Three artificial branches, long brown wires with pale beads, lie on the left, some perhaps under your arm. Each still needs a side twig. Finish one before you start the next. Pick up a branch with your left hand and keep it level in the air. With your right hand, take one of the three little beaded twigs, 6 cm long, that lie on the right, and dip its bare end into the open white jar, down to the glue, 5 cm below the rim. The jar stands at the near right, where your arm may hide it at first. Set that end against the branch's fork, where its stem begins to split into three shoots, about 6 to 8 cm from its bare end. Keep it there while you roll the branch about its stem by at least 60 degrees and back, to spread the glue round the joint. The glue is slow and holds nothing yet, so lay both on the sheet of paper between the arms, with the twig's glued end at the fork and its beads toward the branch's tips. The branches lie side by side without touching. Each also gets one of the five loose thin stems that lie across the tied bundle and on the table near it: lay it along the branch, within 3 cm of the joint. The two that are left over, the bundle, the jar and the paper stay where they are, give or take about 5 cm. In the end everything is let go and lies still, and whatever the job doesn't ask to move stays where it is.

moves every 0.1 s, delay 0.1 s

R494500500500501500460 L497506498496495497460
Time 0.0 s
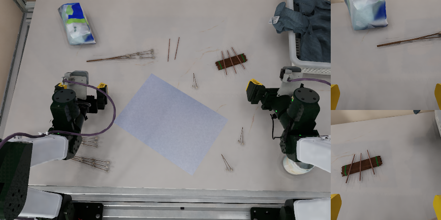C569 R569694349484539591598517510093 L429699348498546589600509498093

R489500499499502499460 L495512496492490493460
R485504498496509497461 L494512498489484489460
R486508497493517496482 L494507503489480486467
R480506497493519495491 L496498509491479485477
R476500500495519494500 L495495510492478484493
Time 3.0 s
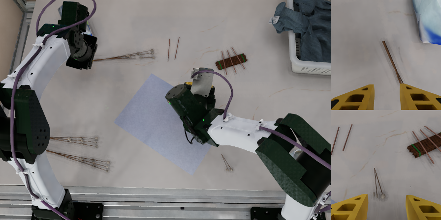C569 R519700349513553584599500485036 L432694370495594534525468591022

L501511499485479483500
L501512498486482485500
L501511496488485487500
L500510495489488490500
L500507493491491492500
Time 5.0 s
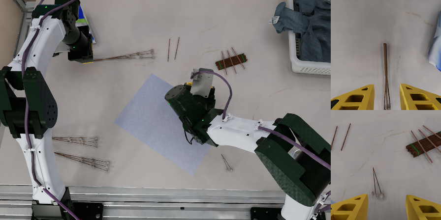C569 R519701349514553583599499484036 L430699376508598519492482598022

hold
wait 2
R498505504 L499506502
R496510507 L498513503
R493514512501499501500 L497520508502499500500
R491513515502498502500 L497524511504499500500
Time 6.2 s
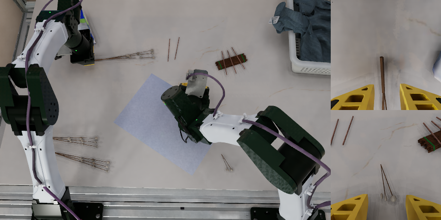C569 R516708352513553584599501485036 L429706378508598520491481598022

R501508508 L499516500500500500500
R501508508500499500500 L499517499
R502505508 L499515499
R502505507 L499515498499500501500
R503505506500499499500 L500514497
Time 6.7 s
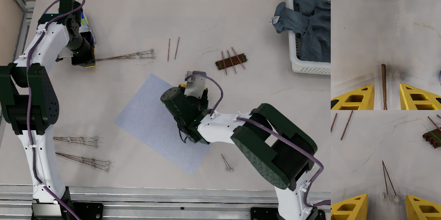C569 R515711353513553584599500485036 L429710378508598519491481598022

R503503505 L500512497
R503502505 L500510497
R503500505 L501508498
R503500505 L501508499
R503500505 L501507499
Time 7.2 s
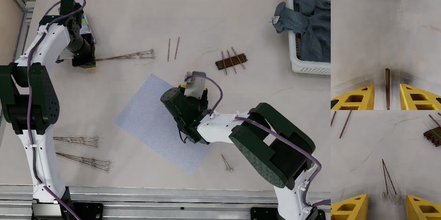C569 R515712353513553584599500485036 L429711377508598519491482598022

R503500505 L501507499
R503501505 L501505499
R502501503 L501504499
L501504499
L500504499
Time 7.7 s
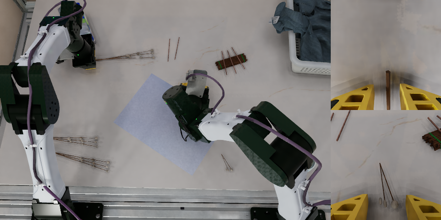C569 R516712354513553584599500485036 L429712377508598519491482598022

L500504499
L501504499
L501504499
L501504499
L500504499
L500504499
L501504499
R501494499 L501504499
R501488499 L501504499
R502487501 L500504499
R502486503 L500504499
R502488503500500501500 L500504499
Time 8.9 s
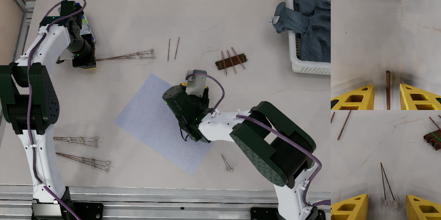C569 R516712354512553584599499486036 L429712377508598519491482598022

R502491504 L501504499
R502493503 L501504499
R502496502 L501504499
R502498501 L500504499
R502500501 L501504499
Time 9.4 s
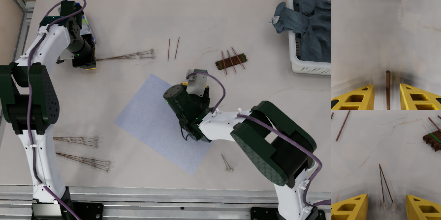C569 R517712354512553584599500486036 L429712377508598519491482598022

L501504499
L501504499
R502501499 L500504499
R502501499 L500504499
R502501499 L501504499
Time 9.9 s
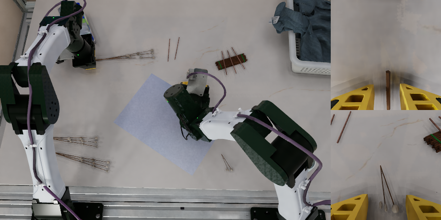C569 R516712355512553584599501486036 L429712377508598519491482598022

R503501498 L501504499
R502501499 L501504499
L501504499
L500504499
L500504499
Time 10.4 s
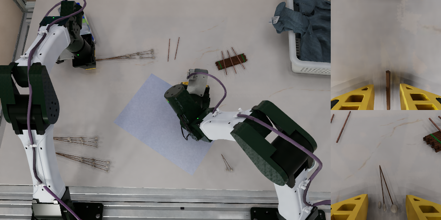C569 R517712355512553584599501486036 L429712377508598519491482598022

L501504499
L501504499
L501504499
R501501499499500499463 L500504499500500500479
R501500499499500499463 L501504499500500500479
R501500499499500499482 L501503500500500500494
R500500499499500499482 L500502500
R500500499499500499482 L500502500
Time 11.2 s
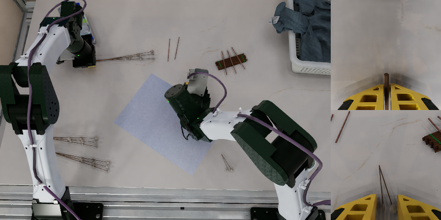C569 R517712355512553584599501486018 L429712377508598519490482598003

L500502500
R504497494496500497490 L500496500
R507494490492499494490 L500491500
R515479480487499494490 L502478493497501500498
R520465472484498496490 L503464486494502500498
R523462468484498499490 L508456487496504500498
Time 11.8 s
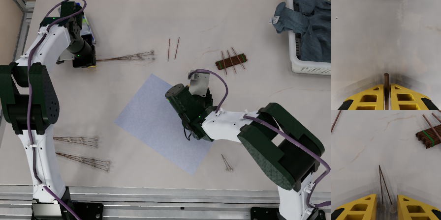C569 R520710351514559579599493487018 L429712376508598518490483598003

R526465467485499502490 L513451490500506500498
R528478464484500501490 L517451490502507500498
R523492469485500500490 L517452493503508500498
R522492470486500501490 L522451494506510500498
R523487469487500502490 L526454494508511500498
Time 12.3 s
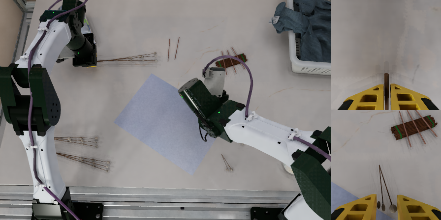C569 R528697340512572568599491492018 L432706373509599513494488599003

R527481467487500502490 L530457492508513500498
R520481474490500503490 L526464492507512500498
R520483473489500502490 L526470491506512500498
R522485470487499501490 L526475489506512499498
R525481467486499502490 L530475486506513499498
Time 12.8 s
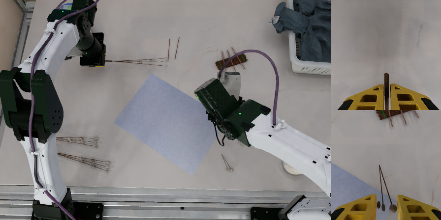C569 R537692329511582556599491494018 L441701369510598514504485599003

R519481474490499502490 L525472492507511499498
R518481474490498502490 L527471493508511499498
R518481472489496502490 L528472491507512499498
R522477469488496503490 L532474486506513499498
R515478478492496504490 L526474491506511499498
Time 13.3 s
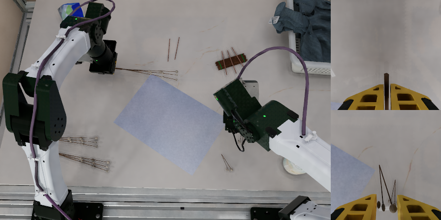C569 R548686316509591541600492496018 L452701362511599512517486598003

R514479477491496504490 L527474490506511498498
R516481474489495503490 L527474489506512498498
R520479470488495504490 L530475485506513498498
R523480466488494504490 L536474484506515498498
R524482464487493504490 L538474484506515498498
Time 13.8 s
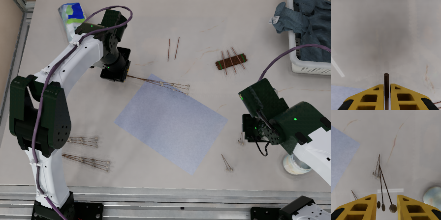C569 R556681305505596528600495498018 L462702356513599510529486595003

R524486464487492504490 L536475485506514498498
R525489465486491503490 L535476484505514497498
R525489465487491504490 L534476483505514497498
R523491467488491503490 L532475484505514497498
R513491477492492503490 L523475490505510497498
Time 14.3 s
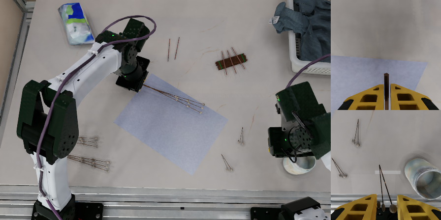C569 R567679293502599512600497501018 L474702349514599508542486590003

R510494481493493503490 L520475492505509497498
R510497484494495503490 L517475493505508497498
R512497486496497502490 L517475493505508497498
R510498487496496502490 L517475492505508497498
R508499487496496502490 L515476494505508497498
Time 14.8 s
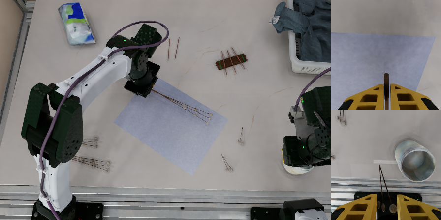C569 R574678286501600504600499504018 L480702345515599507548486586003

R504500490497497502490 L510476496505506497498
R503501492498498502490 L509475497505506497498
R503502493498500502490 L510475497505506497498
R505503494498503501490 L511475496505506497498
R505503494498503501490 L512475496505506497498
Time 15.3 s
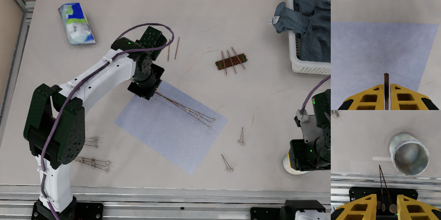C569 R577678284501600501600499504018 L483702343515599507551486585003

R505503494499504501490 L512475496505506497498
R503502496 L509475497505505497498
R501501497 L507475499505504497498
R499500498 L505475500505504497498
R498500498 L505475500505504497498
